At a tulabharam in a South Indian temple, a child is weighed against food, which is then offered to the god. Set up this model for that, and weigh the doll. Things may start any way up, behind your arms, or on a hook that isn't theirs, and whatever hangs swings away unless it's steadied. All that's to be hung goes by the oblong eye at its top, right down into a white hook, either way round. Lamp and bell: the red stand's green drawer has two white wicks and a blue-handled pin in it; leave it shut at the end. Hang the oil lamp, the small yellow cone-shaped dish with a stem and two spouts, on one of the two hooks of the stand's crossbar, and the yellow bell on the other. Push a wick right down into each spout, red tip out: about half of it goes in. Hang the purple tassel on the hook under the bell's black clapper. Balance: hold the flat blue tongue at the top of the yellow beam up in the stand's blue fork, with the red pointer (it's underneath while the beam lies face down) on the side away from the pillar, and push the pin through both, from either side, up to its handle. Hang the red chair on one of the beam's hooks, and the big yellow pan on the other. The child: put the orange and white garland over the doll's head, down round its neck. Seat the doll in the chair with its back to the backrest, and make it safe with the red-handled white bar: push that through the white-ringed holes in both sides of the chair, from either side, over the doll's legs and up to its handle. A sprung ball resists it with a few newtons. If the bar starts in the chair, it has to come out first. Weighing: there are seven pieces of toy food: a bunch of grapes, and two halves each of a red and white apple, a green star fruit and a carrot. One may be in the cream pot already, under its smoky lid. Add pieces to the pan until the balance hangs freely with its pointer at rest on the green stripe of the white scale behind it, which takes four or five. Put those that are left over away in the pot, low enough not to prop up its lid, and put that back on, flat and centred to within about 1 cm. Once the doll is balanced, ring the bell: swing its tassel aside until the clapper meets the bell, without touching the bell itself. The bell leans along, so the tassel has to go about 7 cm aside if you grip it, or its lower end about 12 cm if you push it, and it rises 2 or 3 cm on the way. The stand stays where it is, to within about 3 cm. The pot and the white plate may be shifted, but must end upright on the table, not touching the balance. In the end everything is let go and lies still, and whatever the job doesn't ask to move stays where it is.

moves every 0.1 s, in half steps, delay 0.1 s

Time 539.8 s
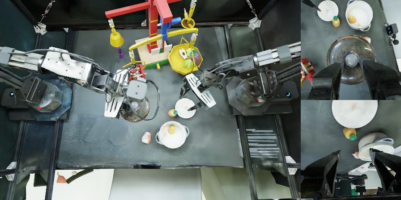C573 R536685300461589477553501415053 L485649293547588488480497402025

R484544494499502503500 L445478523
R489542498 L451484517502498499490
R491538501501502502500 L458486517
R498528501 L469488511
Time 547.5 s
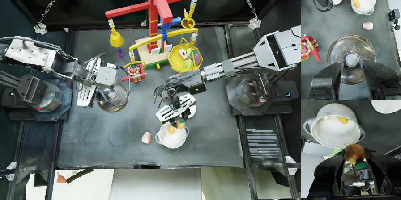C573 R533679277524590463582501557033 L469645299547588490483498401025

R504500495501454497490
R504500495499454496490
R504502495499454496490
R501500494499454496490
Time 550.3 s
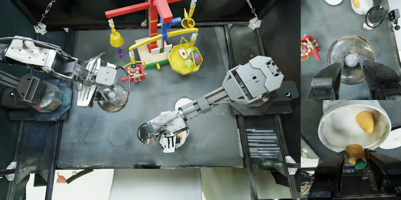C573 R534692270545589499497503600032 L469645299547588490483498401025

R503534505
R505528504
R505526507
R506522505
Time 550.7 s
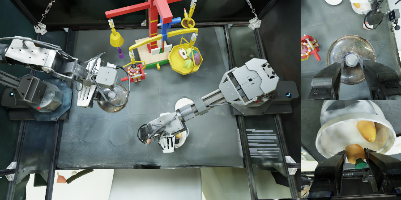C573 R534696270545589499497503600032 L469645299547588490483498401025

R505516504
R506518505
R506518505
R506518505
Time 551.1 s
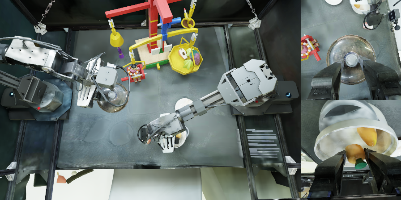C573 R534698270545589499497503600032 L469645299547588490483498401025

R506516505
R506512505
R506508505
R506508505
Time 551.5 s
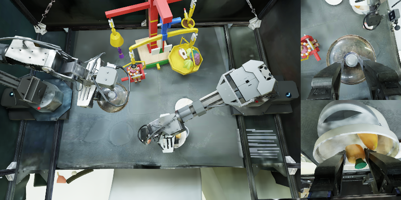C573 R534700270545589499497503600032 L469645299547588490483498401025

R505506504
R506504505
R505504504
R501504502
hold
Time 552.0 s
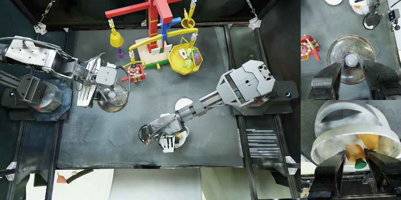C573 R535700270546589500497502600032 L469645299547588490483498401025

hold
R499500503500502500514
R501498502502500499510
R498498501500500500508
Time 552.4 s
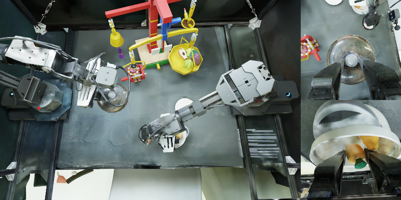C573 R535701271547589500497502600042 L469645299547588490483498401025

hold
hold
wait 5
R499484498
R499468498
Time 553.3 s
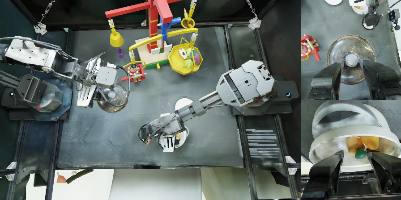C573 R535701271547588500497502600042 L469645299547588490483498401025

R494438499
R491414497
R462420490494484509500
R434438485490468514500
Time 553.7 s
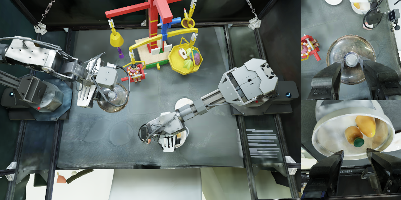C573 R533691271547588501494502600042 L469645299547588490483498401025

R448466487493474512500
R449488486495472511521
R438498484493466512521
R428502479493456514512
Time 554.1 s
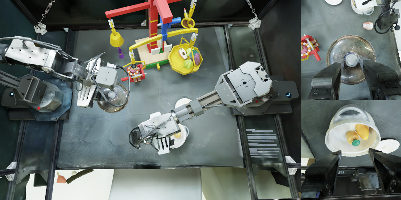C573 R523688270541591504476506597061 L469645299547588490483498401025

R428504476493456514500
R430508475496454515500
R434510477497456514500
R456502482498470511500
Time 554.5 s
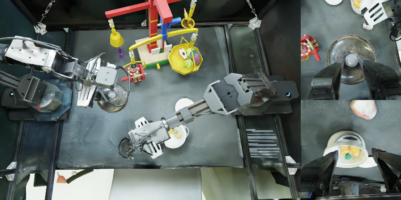C573 R510690268532594511450507587062 L469645299547588490483498401025

R464502483498474508500
R464502483497474509500
R465506485498472508500
R475500485498480508500
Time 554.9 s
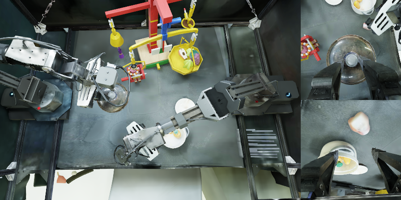C573 R504692267527595515438506578062 L469645299547588490483498401025

R482498484499482506500
R483498485499484506500
R485498486499484506500
R485496486499486506500
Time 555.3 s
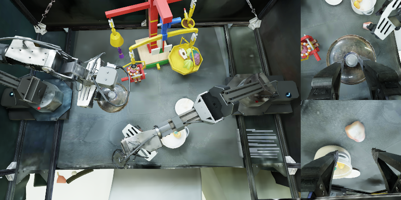C573 R501694267524596517431505572062 L469645299547588490483498401025

R488496486499486506500
R488498486499488506500
R488494486500488507500
R490496485499488506500
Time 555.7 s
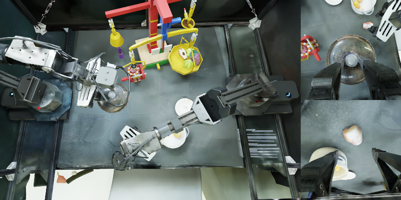C573 R499694267522596518427504568062 L469645299547588490483498401025

R494494485498492504500
R498492487498496504500
R499490488
R501490487
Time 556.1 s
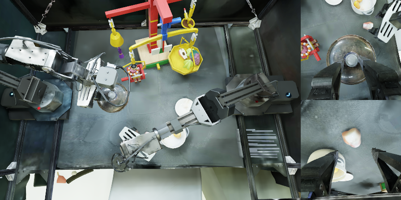C573 R498695267520596518425503566062 L469645299547588490483498401025

R500488490
R502490489
R500492493
R499490496
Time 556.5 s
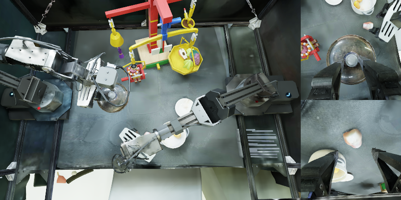C573 R498695265520596518424503565062 L469645299547588490483498401025

R497490499
R497492499
R498492501
R499490498
R500496500
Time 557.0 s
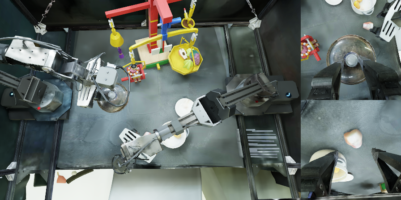C573 R498694265519597518424503565062 L469645299547588490483498401025

hold
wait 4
R502514503
R504526509
R507538510
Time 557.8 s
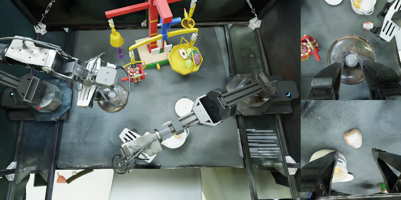C573 R498696265519596518424503565062 L469645299547588490483498401025

R508542512
R506536513
R502528511
R502526511
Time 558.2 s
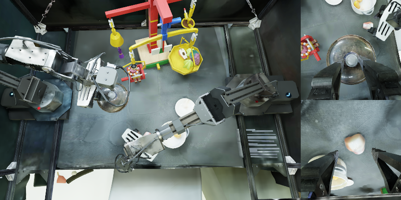C573 R500702266519597518423503564062 L469645299547588490483498401025

R501522509
R502516511
R502512511
R500510510
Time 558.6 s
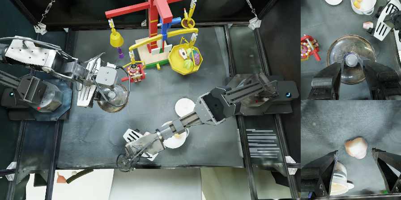C573 R500705266519597518423503564062 L469645299547588490483498401025

R501512512
R501516512
R499514513
R499510513
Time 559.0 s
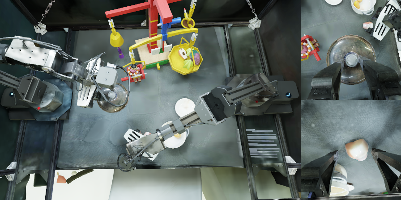C573 R501707267519597518423503564062 L469645299547588490483498401025

R498506508
R500502510
R500504510
R500504510
R498504511503504501460
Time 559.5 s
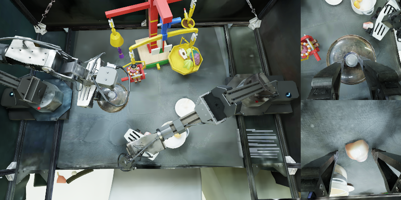C573 R501707267519597518423503564062 L469645299547588490483498401025

R497504509503502501460
R499504506502502499460
R501504502502500499460
R501502502500500500460
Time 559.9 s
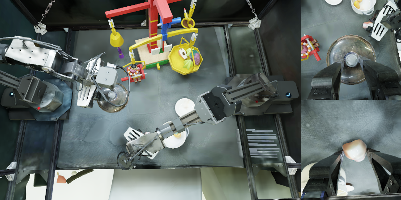C573 R500707268519597518424502565043 L469645299547588490483498401025

R502504499500500500460
hold
R502504499
hold
R501504502
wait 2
R502504499
hold
R502486499
R501472497
R499446496498500501490
R494420492497498507490
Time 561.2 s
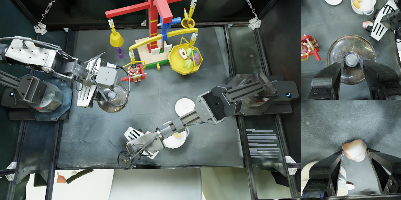C573 R502706268521596519424503565043 L469645299547588490483498401025

R495400486485496520490
R500394483476494529490
R523408480467488530490
R545430481465484524490
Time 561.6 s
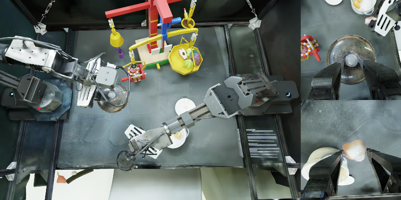C573 R503691266509599509422501563043 L469645299547588490483498401025

R562448484465482519490
R567462488467482515490
R555474492476486511490
R545482496481490511490
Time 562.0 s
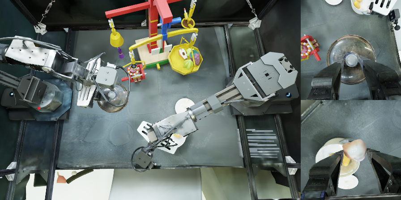C573 R513684265500600491415505553043 L469645299547588490483498401025

R540488499482492510490
R536488500485492510490
R529492500488494508490
R519494499493496505490
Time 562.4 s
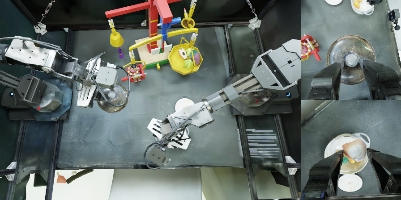C573 R520683265495598483413504549043 L469645299547588490483498401025

R514496500493498505490
R513498501493498505490
R512496499493498507490
R510498500493498505490
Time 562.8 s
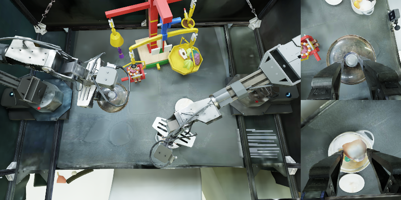C573 R523682266493598480412503547043 L469645299547588490483498401025

R510496500495498503490
R509498499495498503490
R510498500495498503490
R506500498
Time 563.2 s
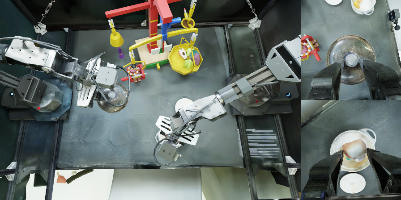C573 R525682266491597477411502546043 L469645299547588490483498401025

hold
hold
hold
hold
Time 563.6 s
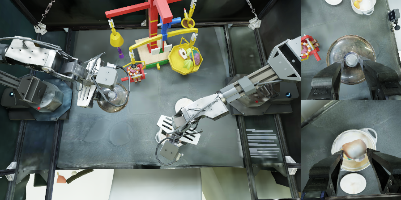C573 R525682266490597476411502546043 L469645299547588490483498401025

hold
hold
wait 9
R500514500
R499526498
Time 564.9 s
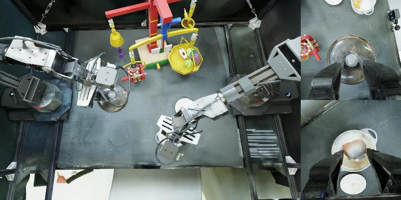C573 R525682266490597476411502546043 L469645299547588490483498401025

R501544502
R504558502
R507562503
R509556503
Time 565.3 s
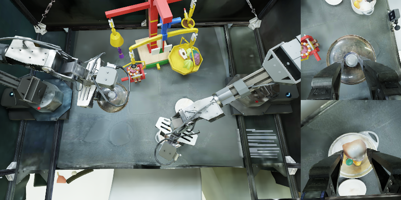C573 R524690265489596476411502545043 L469645299547588490483498401025

R508544504
R508538504
R509534503
R509530503
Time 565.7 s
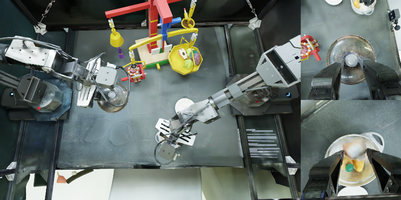C573 R524696265489596476411502546043 L469645299547588490483498401025

R511524505
R509518503
R508518504
R508520504
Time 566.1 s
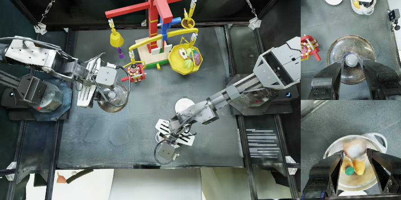C573 R524698265489596476411502546043 L469645299547588490483498401025

R509520503
R511520505
R511514505
R511510505
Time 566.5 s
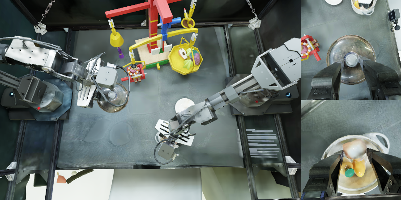C573 R524700265489596476411502546043 L469645299547588490483498401025

R508506504
R509508503
R509506503
R511508505
R508504504
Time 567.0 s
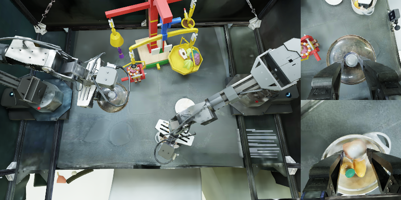C573 R525701266490597476411502546043 L469645299547588490483498401025

hold
hold
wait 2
R500500500501500502514
R499500498501500502510
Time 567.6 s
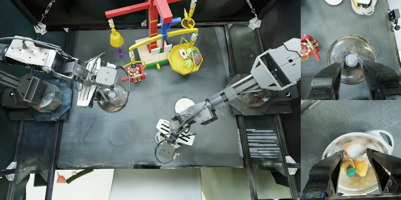C573 R525701266491597476411503546043 L469645299547588490483498401025

R502500499500500500508
hold
hold
hold
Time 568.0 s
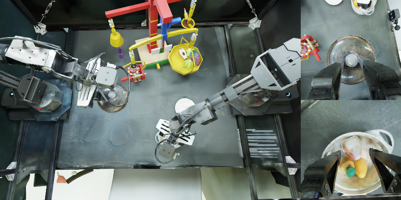C573 R526701266491597476411503546052 L469645299547588490483498401025

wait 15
R497496499
hold
R499486498
R499470498
R495446496
R492428496
R492416510499502506500
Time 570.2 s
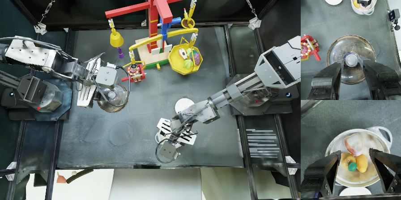C573 R526695266492597477411504546052 L469645299547588490483498401025

R492414524500506507500
R496428529499506506500
R496434544500510507500 L513500494
R499438556500514507500 L529500485499502498490
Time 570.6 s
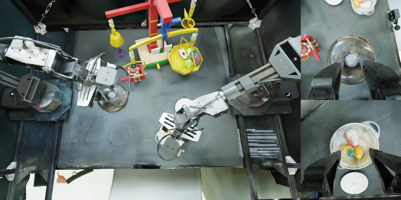C573 R527682271488597477413501549052 L469645299547588490483498401025

R506444559500516507500 L538500484499504498490
R515452565502516506500 L550502478
R522458567503518505500 L560506478498504497490
R523462566502518503500 L564508476498504497490
